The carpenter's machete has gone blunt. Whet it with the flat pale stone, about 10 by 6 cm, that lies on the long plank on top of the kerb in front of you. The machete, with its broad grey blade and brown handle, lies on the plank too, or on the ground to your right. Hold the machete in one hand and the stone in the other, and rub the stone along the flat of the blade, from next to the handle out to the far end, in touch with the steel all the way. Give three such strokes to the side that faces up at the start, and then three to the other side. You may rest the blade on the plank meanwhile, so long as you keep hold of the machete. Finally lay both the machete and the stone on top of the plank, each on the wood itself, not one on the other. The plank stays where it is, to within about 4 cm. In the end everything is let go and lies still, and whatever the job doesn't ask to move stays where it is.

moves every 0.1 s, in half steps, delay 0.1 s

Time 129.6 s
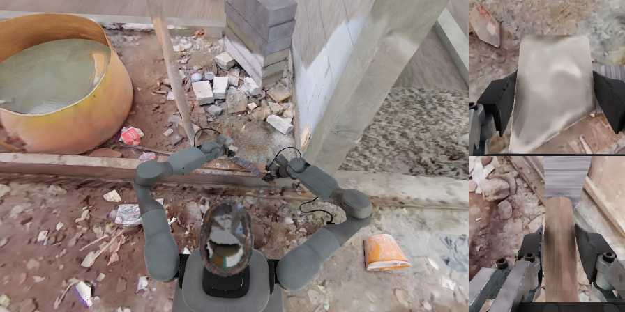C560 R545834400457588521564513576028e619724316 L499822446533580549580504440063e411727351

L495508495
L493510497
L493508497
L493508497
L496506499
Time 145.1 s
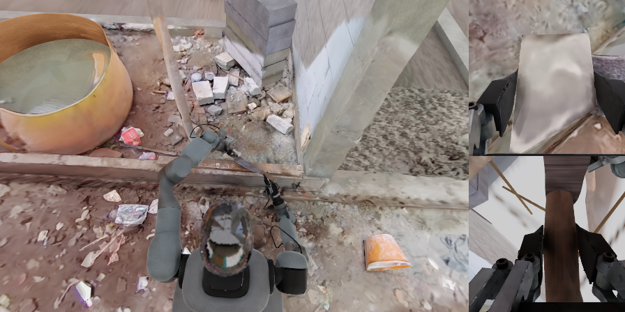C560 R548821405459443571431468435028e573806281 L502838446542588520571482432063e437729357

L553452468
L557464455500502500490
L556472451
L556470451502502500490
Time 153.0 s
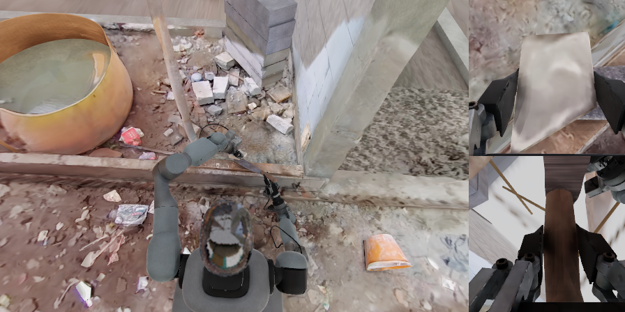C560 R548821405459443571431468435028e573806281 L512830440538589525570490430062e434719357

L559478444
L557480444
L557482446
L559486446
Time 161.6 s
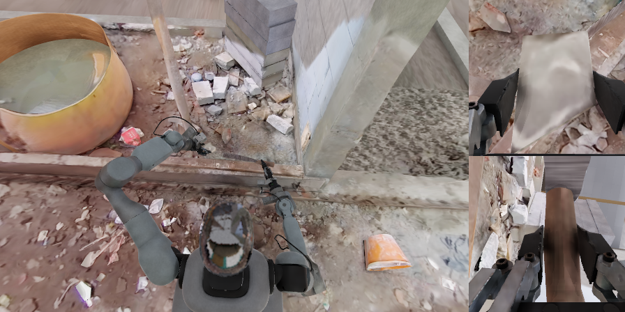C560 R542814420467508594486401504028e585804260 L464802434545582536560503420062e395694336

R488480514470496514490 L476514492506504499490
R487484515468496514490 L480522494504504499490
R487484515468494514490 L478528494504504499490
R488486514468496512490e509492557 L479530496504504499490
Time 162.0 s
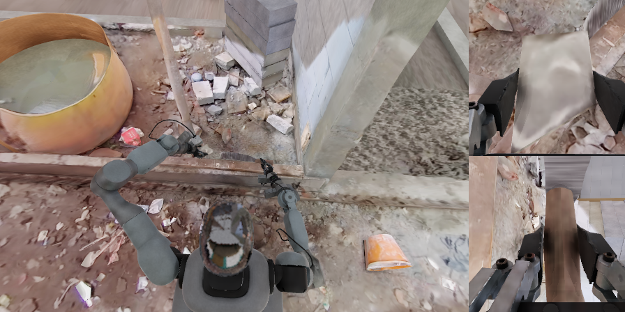C560 R540815422463529588496405529028e586803267 L460805432547580538557505418062e391696334

R490490514467496510490 L480532500504502499490
R488496512467496510490 L482534501506502499490e483532497
R488502512465496511490 L480536502506504499490e483534497
R490506510463498511490 L482534501506502497490
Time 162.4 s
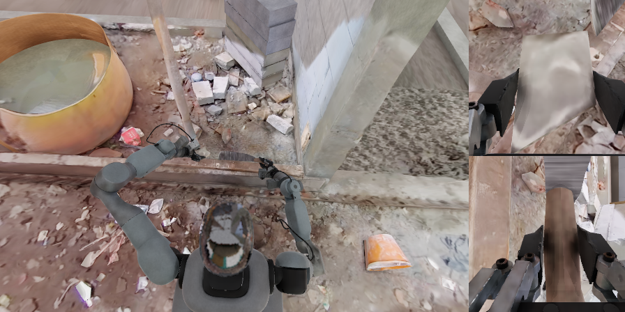C560 R538816423458548577502416554028e587801278 L456812432548579539555508417062e389701334

R490504512465498509490 L487532505506502497490
R486508511465498509490 L485532505506504499490
R485512509463498509490 L482534503506504499490
R485514507463498509490 L482532501
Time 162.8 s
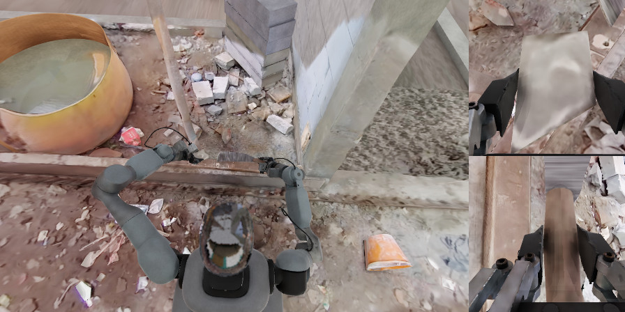C560 R537820423454564561506434575028e586798292 L453819432550576541553511416062e387706334

R487516509463498509490 L484534501504502499490
R487518507463496509490e510454571 L487528505506504499490
R487520507463498507490e515446570 L486528503506504499490
R495526505462498505490 L486524503506502499490e491526496
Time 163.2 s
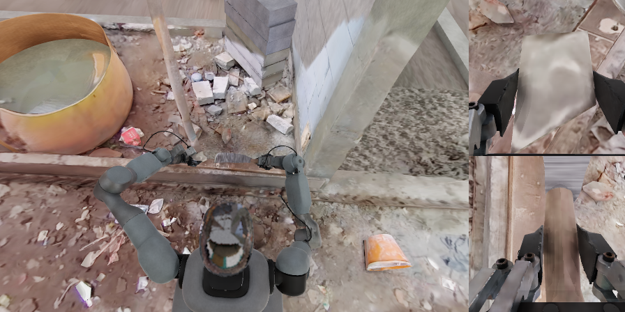C560 R534823423448575541509457590028e585791307 L450825432552575542551513415062e387710335

R493526503462498505490 L488522502506502499490e489526496
R488526502461498507490e493438573 L491518504506502499490
R486526501461496507490e492428577 L493514505506504499490
R502530502470498502490 L497512505
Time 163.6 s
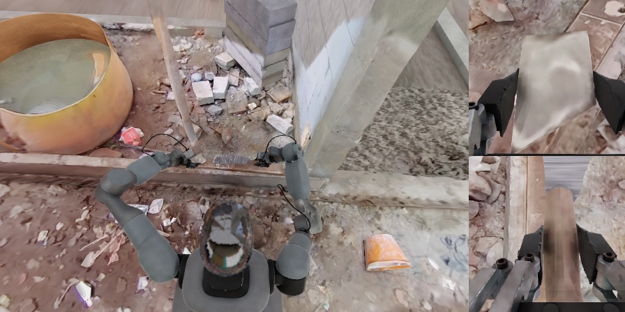C560 R532828422443580518508483598028e584781320 L448830432553573543549516414062e386715335

R502526502482500501490 L499510504
R492518500488498502490 L503506504
R492514500490498502490e502468522 L503504504
R492506501494498501490e512468518 L503502504
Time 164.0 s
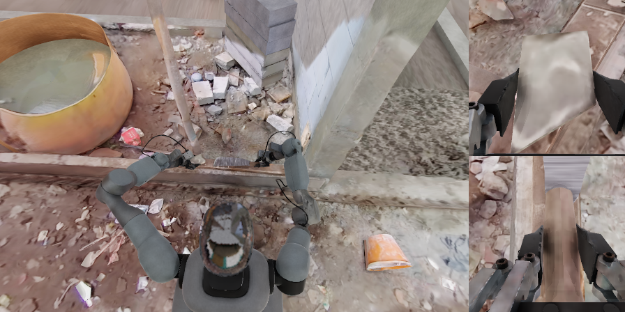C560 R532833422442581508508496600028e582774327 L447832432553573543548516414062e386716335

R506512499 L505504503
R504512499 L505504503
R498512500498500500490 L503506504
R496508499e505486507 L503502504
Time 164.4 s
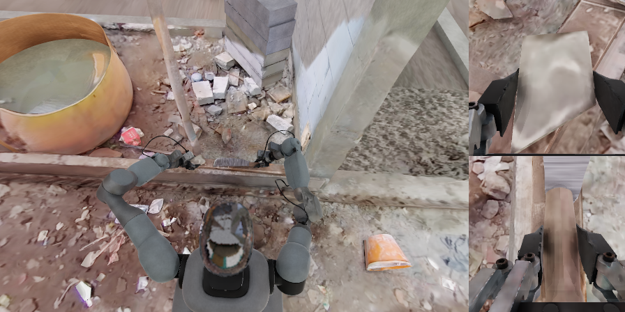C560 R532836422443582506508498600028e583771329 L447834432553573543548516414062e386717336

R492500500e507486505 L503500504
R500496502 L503500504
R500496502 L503500504
R498494502 L503500504
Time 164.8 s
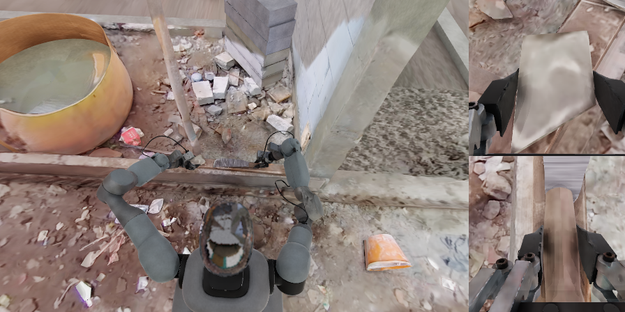C560 R532837422443582505508499600028e584769330 L447834432553572544548516414062e386717336

R498494502 L503500504
R498496500 L503500504
hold
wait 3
R500500500500500500535 L500498500500500500531
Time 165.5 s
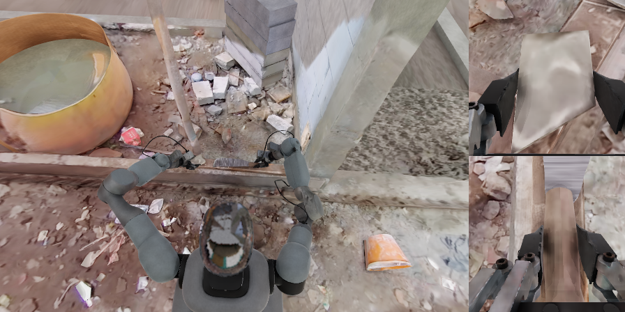C560 R532836422442582505508499600028e584769330 L448834433553572544548517414062e387718336

R500500500500500500535 L500498500500500500531
R502502500500500500531 L500498500500500500528
R502504500500500500513 L497502496500500500512
R502504500 L497504496
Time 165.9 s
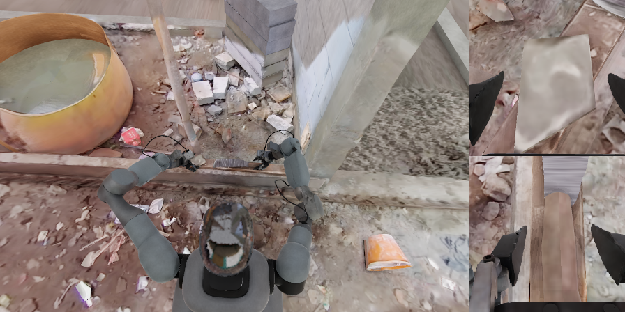C560 R531836422442581505507499600060e584769330 L448833433554572544548517414090e387718336

R502504500 L497504496
L497504496
L498504498
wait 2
R504488497 L497488496
R506474497 L495474493
R515442493500506500500 L486442482500492500500
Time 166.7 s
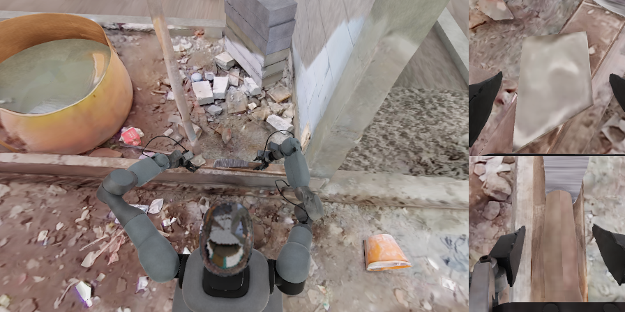C560 R532835422442581505507499600061e585769329 L447833432554572544548517414091e385716334

R520416488500514500500e566478473 L482422469500486500500
R525404479502520500500e587476455 L481412455500480498500
R530414468501522496500 L486416446500476498500e431474403
R515436471502516500500 L493438454500482498500e444494421
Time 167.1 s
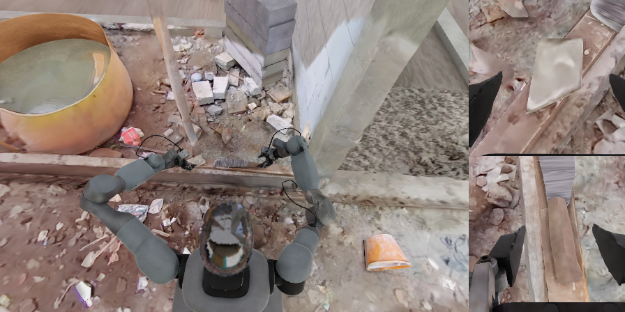C560 R537820419443581512520500598061e596766324 L441818427546573551559517421091e376708324

R506456478502510500500 L506456468501490496500
R500480488e528482487 L508476486
R499492496e519482494 L505488495
R504502499 L504496501
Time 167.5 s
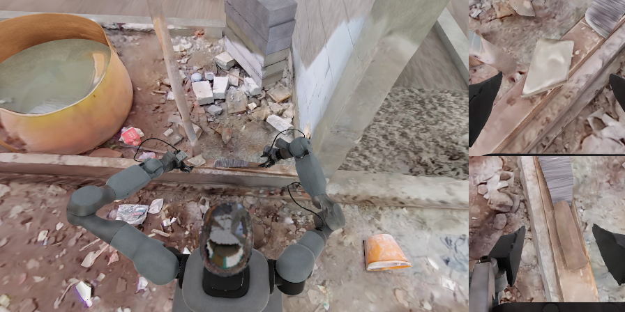C560 R538812416444581516527499596061e604764318 L440812421544572554565517426091e369708313

L500496502
L500496502
L500496502
hold
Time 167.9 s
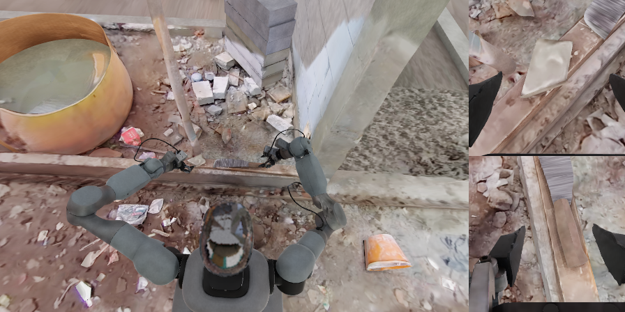C560 R538812416444582516527499596061e604763318 L440811421544572554565517426091e369708313

hold
hold
hold
hold
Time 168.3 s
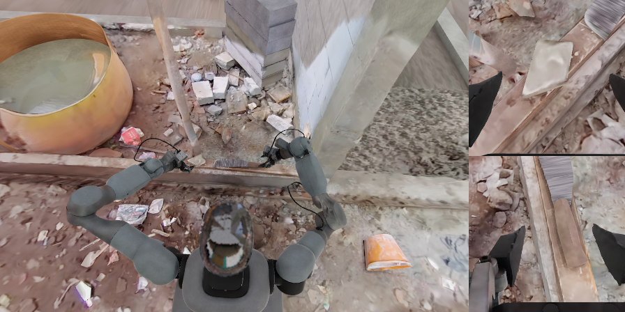C560 R538812416445582516527499596061e604763319 L440811421544572554565517426091e369708313

hold
hold
hold
hold
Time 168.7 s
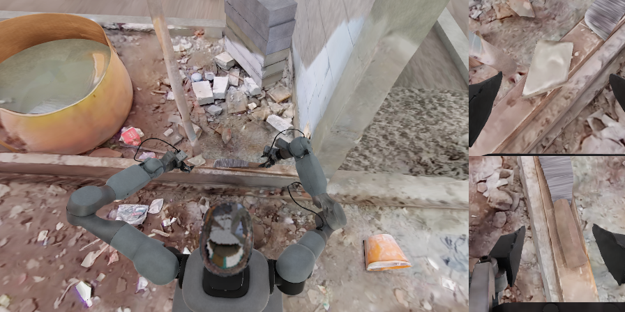C560 R538812416445582516527499596061e604763319 L440811421544572554565517426091e369708313

done
